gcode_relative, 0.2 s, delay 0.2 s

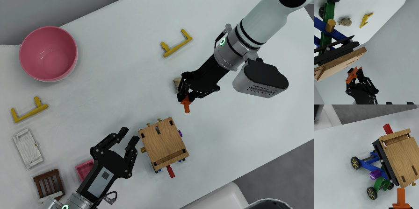R 325 -118 164, -6 58 -81, 43 75 50, 17. L 291 34 240, 50 -85 -14, 78 38 50, 21. Camera 171 35 949, 21 -11 -97, -47 -88 0

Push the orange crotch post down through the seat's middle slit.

T1 G91 G1 X3.0 Y22.5 Z11.5 A4.9 B4.7 C-3.9 S0.0
T2 G91 G1 X0.2 Y0.6 Z-0.6 A0.1 B-0.1 C0.0 S21.2
